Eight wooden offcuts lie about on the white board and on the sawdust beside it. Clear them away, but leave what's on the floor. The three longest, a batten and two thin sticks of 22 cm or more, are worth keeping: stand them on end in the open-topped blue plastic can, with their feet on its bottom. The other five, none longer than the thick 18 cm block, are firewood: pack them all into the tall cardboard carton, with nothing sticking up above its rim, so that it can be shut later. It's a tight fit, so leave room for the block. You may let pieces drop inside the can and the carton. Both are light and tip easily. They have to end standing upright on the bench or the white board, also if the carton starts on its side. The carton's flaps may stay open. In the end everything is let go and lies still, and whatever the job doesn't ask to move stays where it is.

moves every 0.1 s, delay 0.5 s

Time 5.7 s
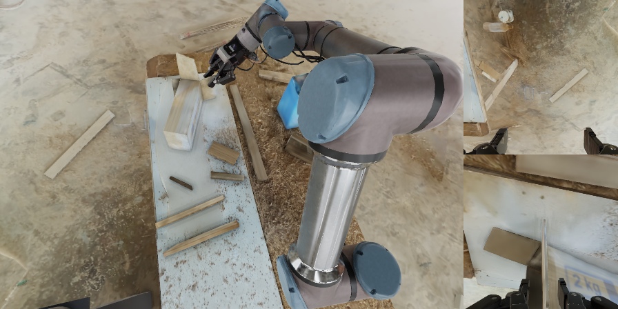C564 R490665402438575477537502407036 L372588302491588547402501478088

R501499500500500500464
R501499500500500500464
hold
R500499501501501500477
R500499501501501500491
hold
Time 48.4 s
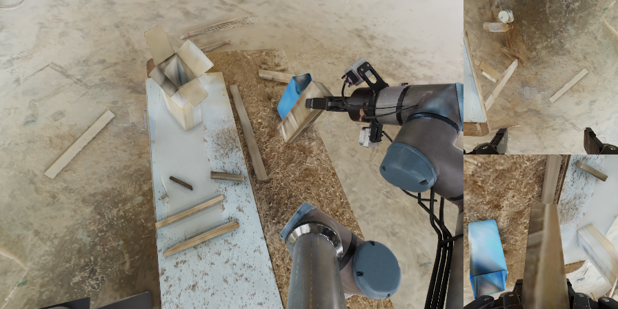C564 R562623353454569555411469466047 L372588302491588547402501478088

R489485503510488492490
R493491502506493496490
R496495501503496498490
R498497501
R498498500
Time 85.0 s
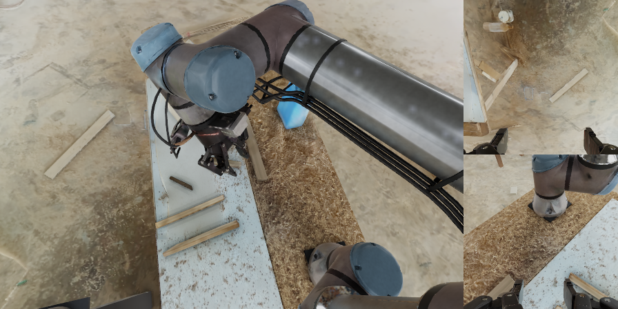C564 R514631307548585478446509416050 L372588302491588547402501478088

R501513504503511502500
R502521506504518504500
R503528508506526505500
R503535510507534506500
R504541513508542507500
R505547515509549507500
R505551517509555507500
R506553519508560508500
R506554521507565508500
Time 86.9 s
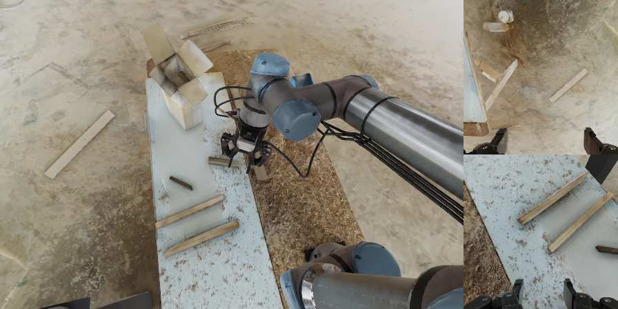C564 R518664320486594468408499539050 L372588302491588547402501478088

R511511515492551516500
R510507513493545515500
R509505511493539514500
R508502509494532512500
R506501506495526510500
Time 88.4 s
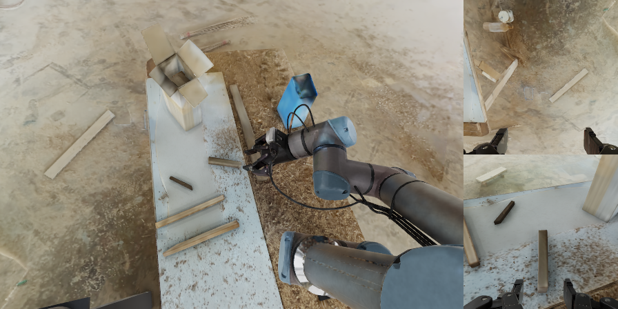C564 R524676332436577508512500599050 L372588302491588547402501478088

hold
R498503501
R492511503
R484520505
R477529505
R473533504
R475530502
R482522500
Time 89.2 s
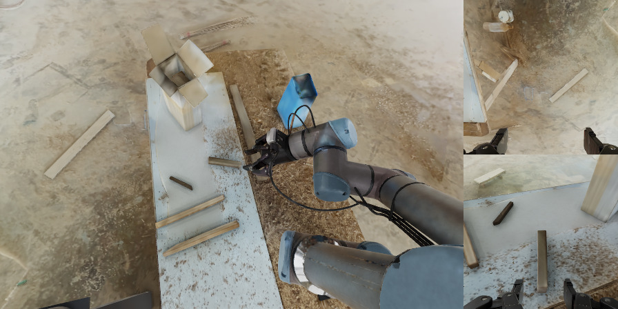C564 R524676332436576509513500599050 L372588302491588547402501478088

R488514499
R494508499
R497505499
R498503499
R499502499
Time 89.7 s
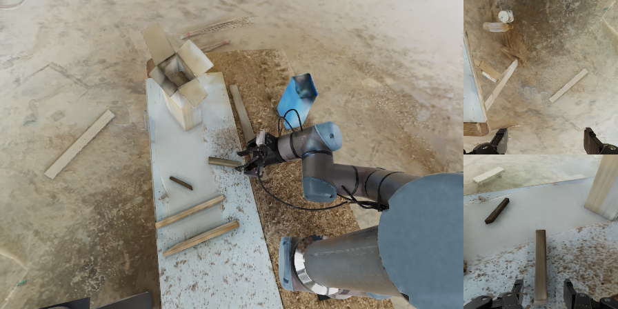C564 R518683333436576509513499599050 L372588302491588547402501478088

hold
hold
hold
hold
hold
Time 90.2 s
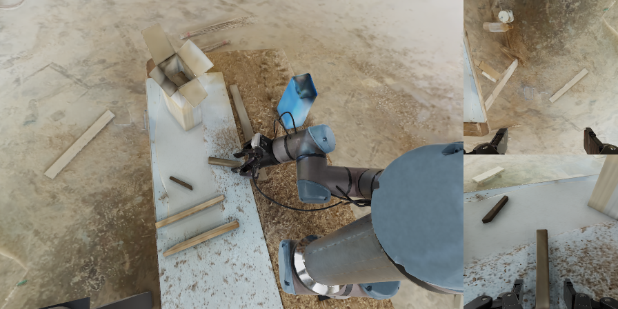C564 R516686333436576509513499599050 L372588302491588547402501478088

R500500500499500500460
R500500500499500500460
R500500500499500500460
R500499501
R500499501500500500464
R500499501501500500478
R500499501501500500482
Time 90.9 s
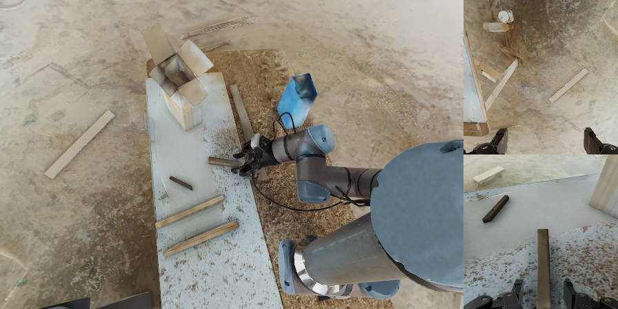C564 R516686333436576508513500599050 L372588302491588547402501478088

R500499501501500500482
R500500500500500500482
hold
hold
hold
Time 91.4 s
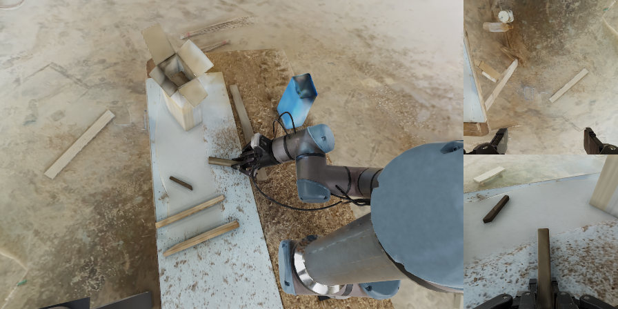C564 R516686333436576508513501599018 L372588302491588547402501478088

hold
R500487500
R500473500
R500450501504497498490
R500432501507494497490
R501419501512489495490
R501411500515485493490
R501430500513487494490
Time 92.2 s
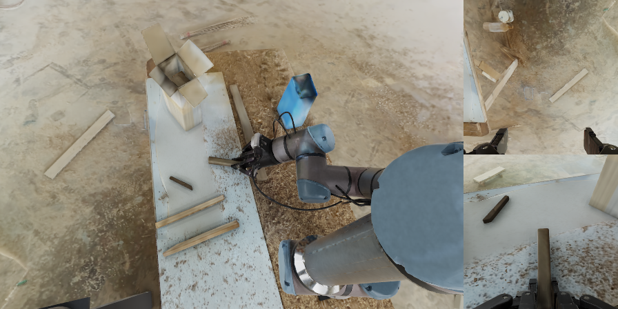C564 R516685333436576508513501599018 L372588302491588547402501478088

R500428499514486494490
R500426499515485494490
R500418500516483493490
R500411500518482492490
R500430500514485494490
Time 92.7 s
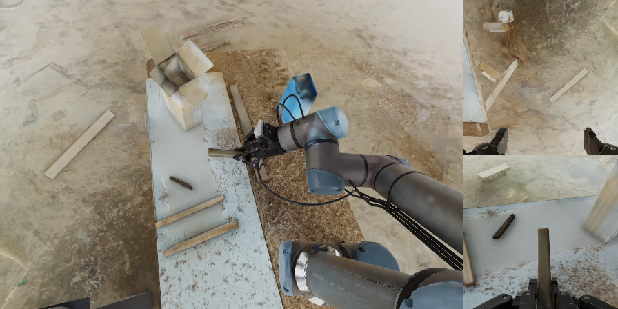C564 R516666333438578509506493600018 L372588302491588547402501478088

R501428499515485493490
R501426499515484493490
R501418500517483493490
R500412500518482492490
R500430500514486494490
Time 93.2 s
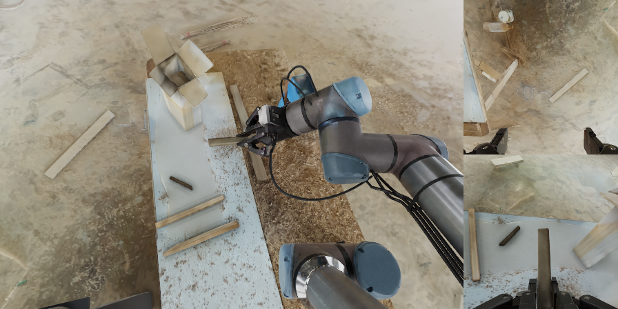C564 R516646334441580511491479597018 L372588302491588547402501478088

R500451500510490496490
R500471500506494497490
R500485500503497499490
R500493500
R500496500
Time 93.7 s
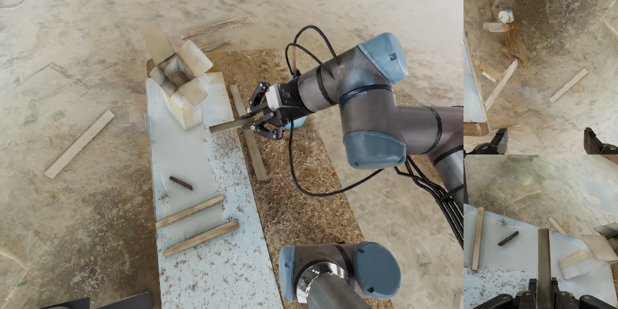C564 R516621334445582516471464588018 L372588302491588547402501478088

R500498501
hold
hold
hold
hold
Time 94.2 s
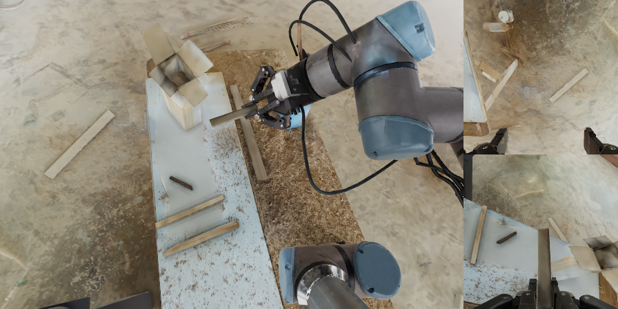C564 R516612333446582517464459584018 L372588302491588547402501478088

hold
R500501502501499499490
R498500508505495497490
R495498516510489494490
R490495527517482491490
R484492539523474488490
R477490550530468485490
R469489560535462482490
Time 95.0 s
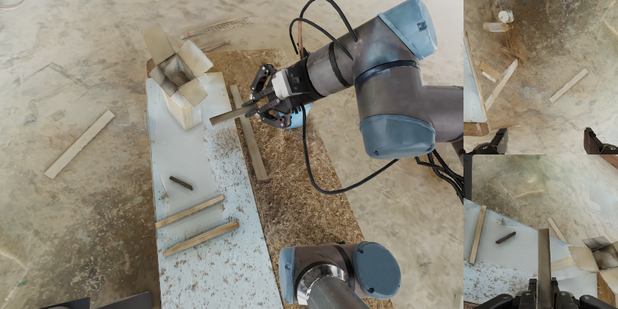C564 R516611334446582518464458583018 L372588302491588547402501478088

R460488567540458479490
R450487571543455477490
R441487573545453475490
R432488572547453474490
R425489569547454474490
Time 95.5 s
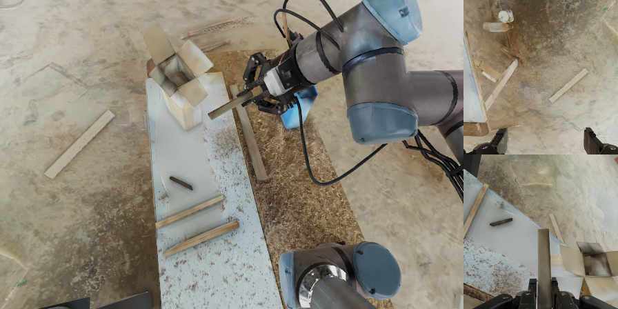C564 R513610343449583523444449565018 L372588302491588547402501478088

R420490563546456474490
R417491555544459475490
R418493546541462477490
R423495537538467479490
R431496529533472482490
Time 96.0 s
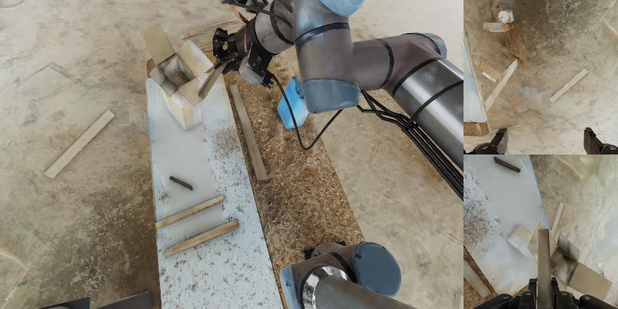C564 R497606364454581538415448507018 L372588302491588547402501478088

R442497521527478485490
R457498514520484489490
R472498508513490493490
R483499504507494496490
R491499501504497498490
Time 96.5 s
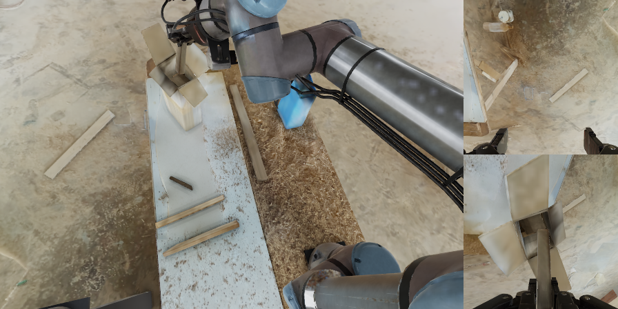C564 R474604380454571553414479453018 L372588302491588547402501478088

R495499500
R498499500
hold
hold
hold
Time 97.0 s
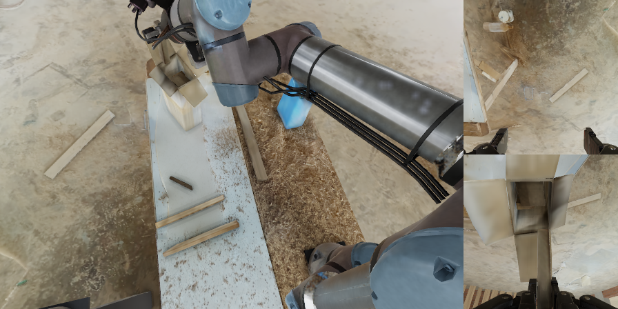C564 R462604384452565559422499437018 L372588302491588547402501478088

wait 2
R499513502
R497538507500501499490
R497551508
R498546507
R499534505
R500520502
R500511501
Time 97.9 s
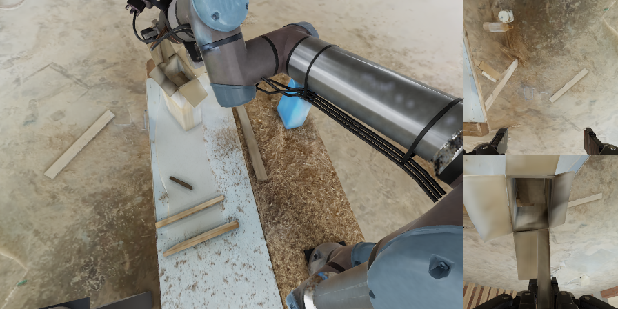C564 R461604384451564560423500437018 L372588302491588547402501478088

R500506500
R500504500
R500503500
hold
hold
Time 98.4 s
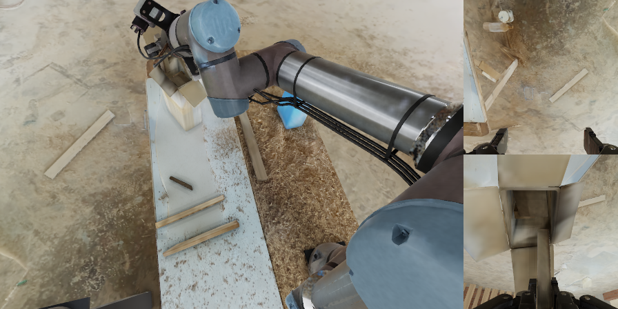C564 R460615386452564560422501437018 L372588302491588547402501478088

hold
hold
hold
R499515501
R498545501
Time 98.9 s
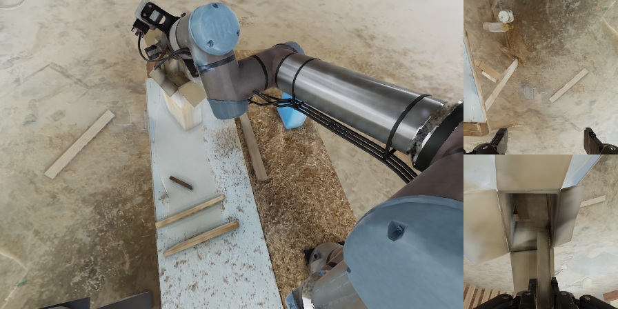C564 R460616386453564560422501437018 L372588302491588547402501478088

R498560500
R498554500
R499539499
R500522499
R500511500
R500505500
R500503500
hold
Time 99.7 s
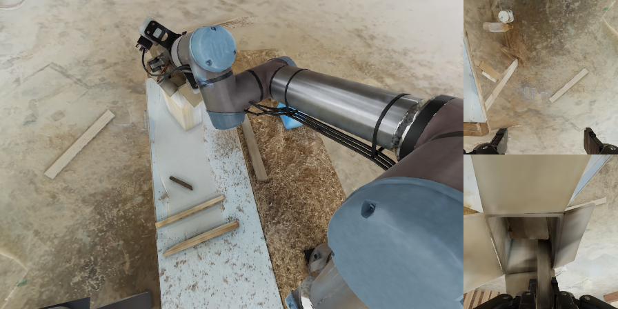C564 R459628386453564560422501437018 L372588302491588547402501478088

hold
hold
hold
hold
R500499500500500499514
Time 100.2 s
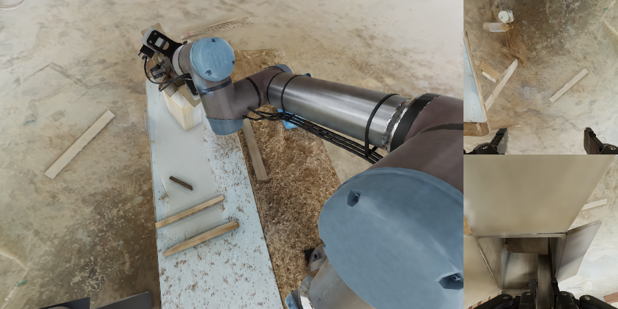C564 R459632386453564560422501437018 L372588302491588547402501478088

R500499500500500499514
R500499500500500499514
R500498500500500500514
R500498500500500500508
R500498500
R500498500
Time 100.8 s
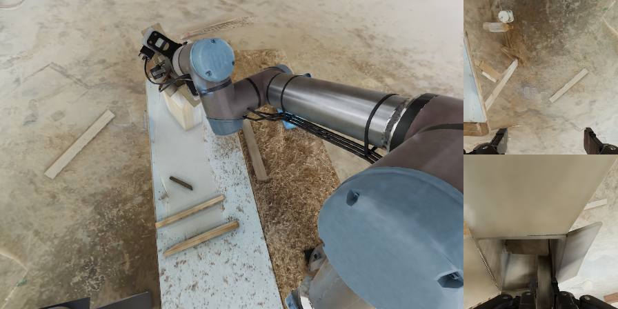C564 R459632386453565560422501437018 L372588302491588547402501478088

hold
hold
hold
hold
hold
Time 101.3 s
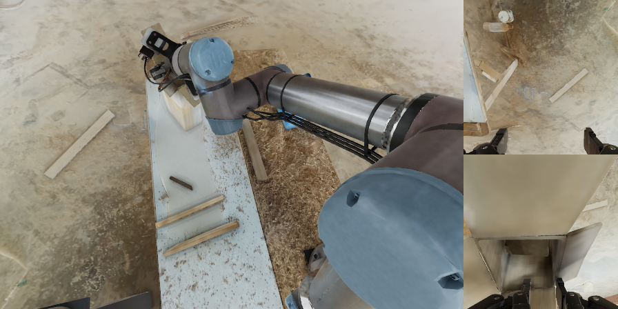C564 R459632386453565560422502437032 L372588302491588547402501478088

R501493498
R503486496
R503475494498497497500
R502465493495494493500
R498458495491490489510
R494453497488487485510
R489452501486485483510
R486452504485484482510
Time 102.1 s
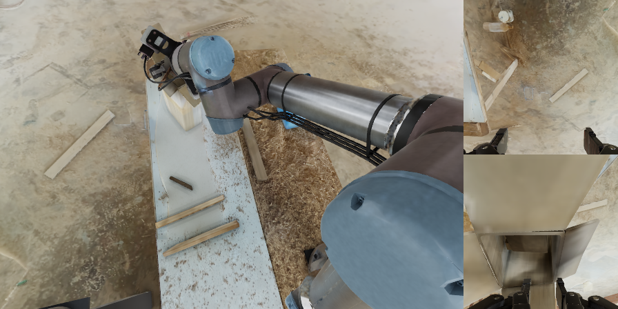C564 R460630386453565560422501437032 L372588302491588547402501478088

R482454507484483481500
R479458510483483480500
R476461512483482480500
R473462513483482480500
R472465515483482480500
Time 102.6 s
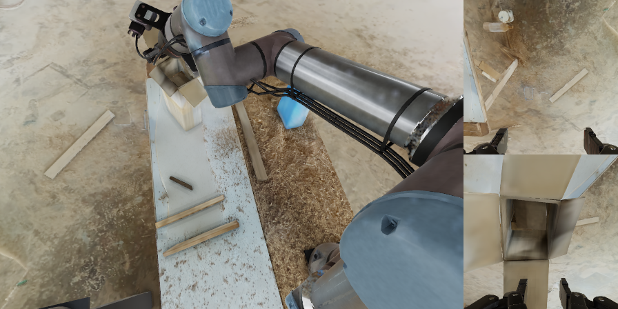C564 R458618385456575549429504429041 L372588302491588547402501478088

R470466516483482480500
R478476512487487485500
R485486507491491489500
R492495502495495494500
R496500501497497496500
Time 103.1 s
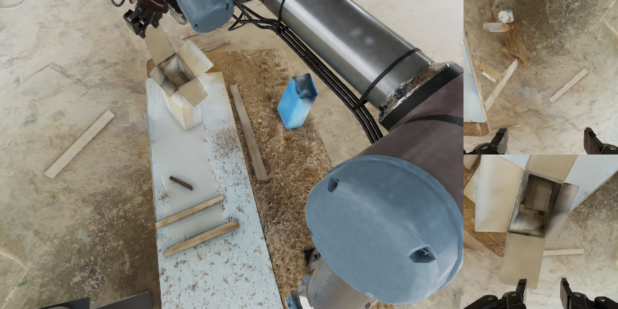C564 R453606388464588531442505419042 L372588302491588547402501478088

R498502500498498498500
R499503500
R500503500
R500503500
hold
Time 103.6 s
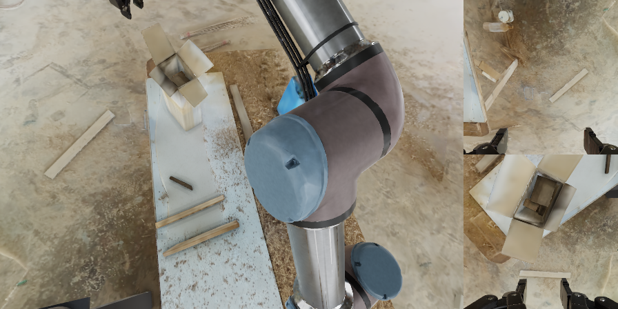C564 R445597392476596514455502411042 L372588302491588547402501478088

hold
hold
hold
hold
R500497500
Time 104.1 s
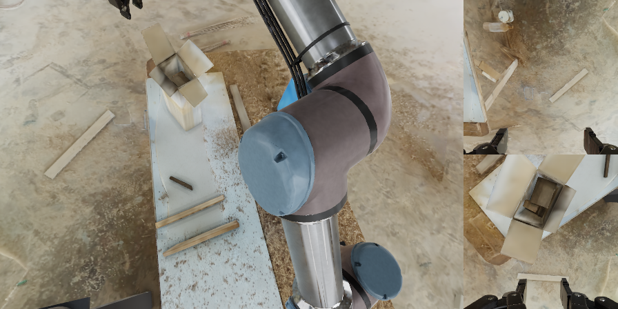C564 R445597392478597512457501410042 L372588302491588547402501478088

R501496500
R501496500
R500497500
hold
hold
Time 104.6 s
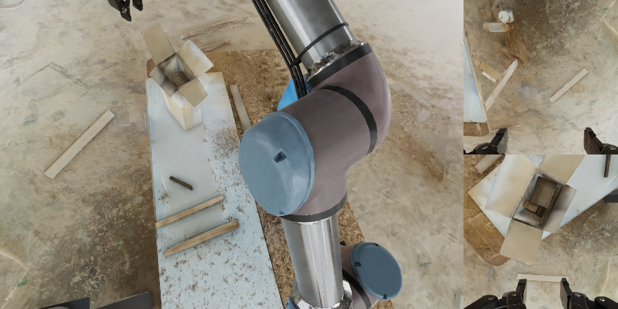C564 R445598392478597512457501410042 L372588302491588547402501478088

hold
hold
R500503500
R500503500
R500503501
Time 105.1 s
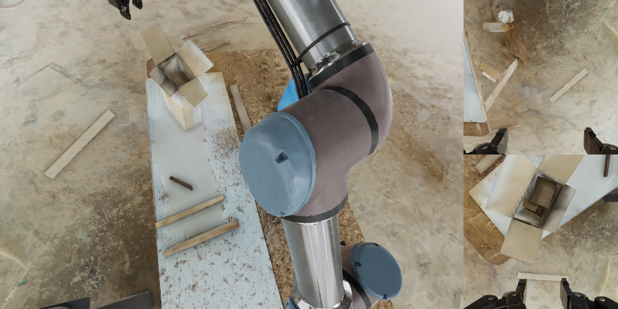C564 R445597392477597512456501410042 L372588302491588547402501478088

R497525487496501495500
R493577449485501484500
R497641392473502466500
R498630397475501468500
R501602416481501474500
R518621382478499463500
R518591407483499470500
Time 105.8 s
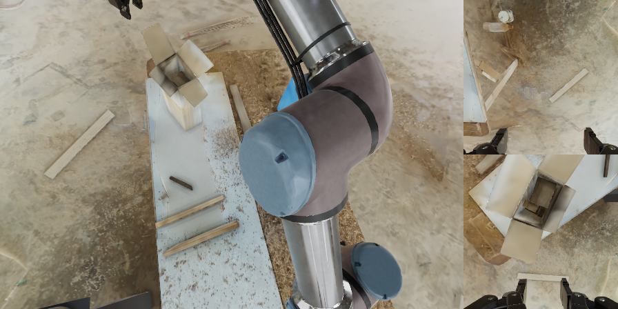C564 R445598391479597511456501410042 L372588302491588547402501478088

R516571425487499476500
R534588394484496465500
R530567416488497472500
R546578390486494462500
R538557416490495470500
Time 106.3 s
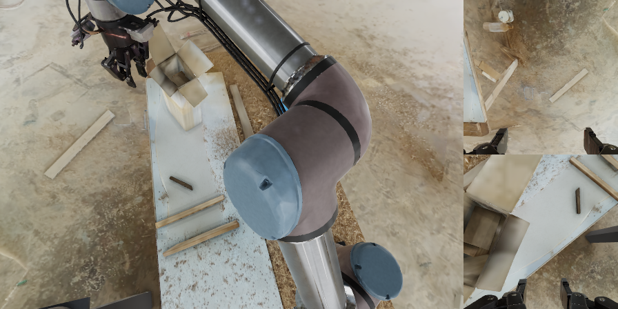C564 R445633364509599489454494411042 L372588302491588547402501478088

R539549423491495472500
R528531448494496481500
R519519467497497488500
R510510481498498493500
R505505490499499496500
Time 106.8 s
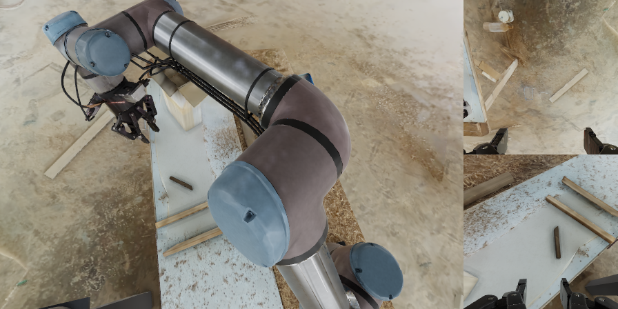C564 R454658335540588476455496411042 L372588302491588547402501478088

R502503495
R501502497
hold
hold
hold
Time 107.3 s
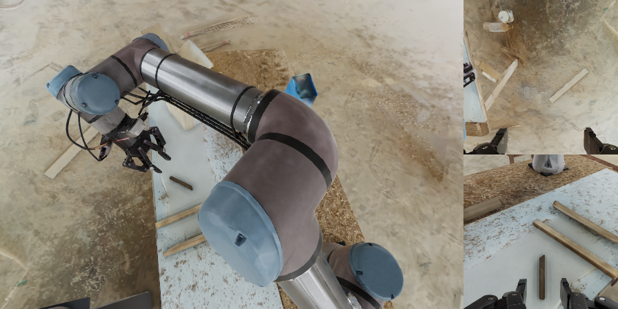C564 R463667320557577473458500409042 L372588302491588547402501478088

hold
hold
R503511500
R510537497
R519562493
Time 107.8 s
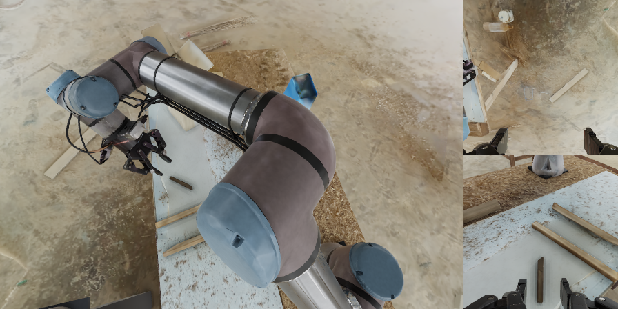C564 R463668319559576473458500409042 L372588302491588547402501478088

R522568492
R519555493
R514537495
R508521498
R505510499
R502505500
R501502501
hold
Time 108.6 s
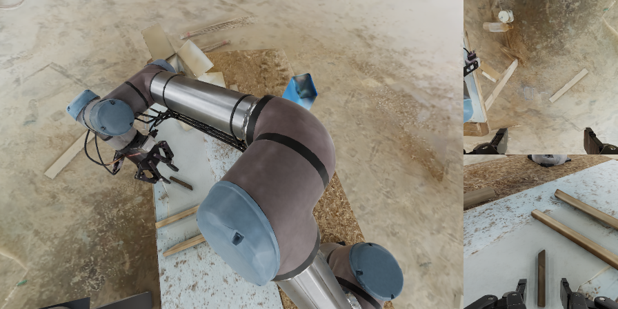C564 R467682317559576473458500409042 L372588302491588547402501478088

hold
hold
hold
hold
R500499500500500500460
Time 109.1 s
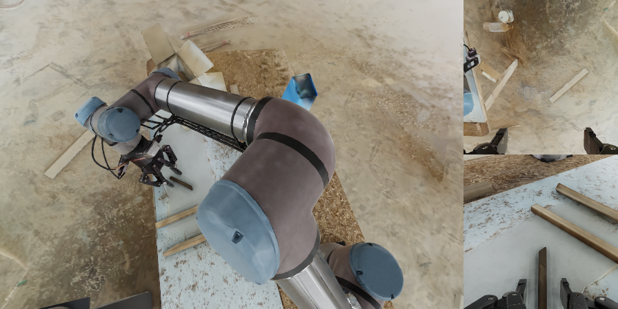C564 R469686317559576473458500409042 L372588302491588547402501478088

R500499500500500500460
R500500500500500500460
hold
R500500500500500500471
R500500500500500500486
R500500500500500500490
R500500500500500500490
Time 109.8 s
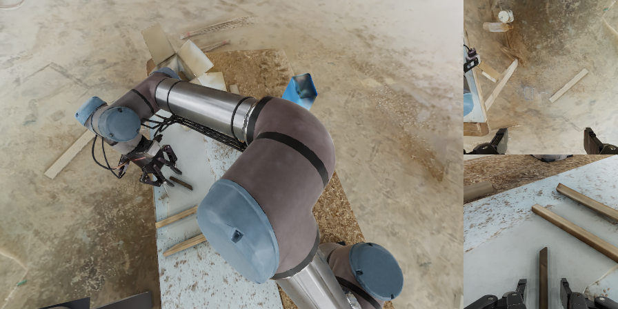C564 R469686317559576473458500409035 L372588302491588547402501478088

R500500500500500500490
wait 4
R500492500
R500484501
R499472504504502505490
R499461508507503509490
R498453512512505515490
R499450514515506519490
R499449517518507522490
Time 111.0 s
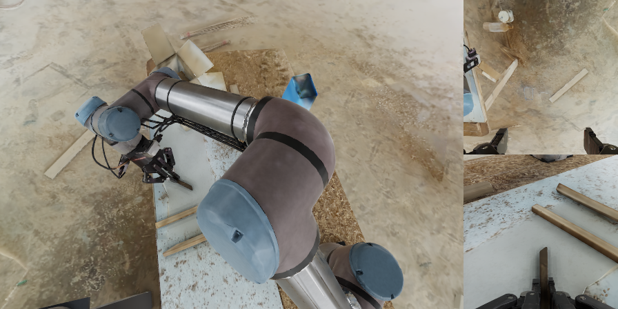C564 R469686317559576473458500409011 L372588302491588547402501478088

R499448519519507524490
R499448521520507525490
R499448522521507525490
R498449523521507525490
R498449524521507525490
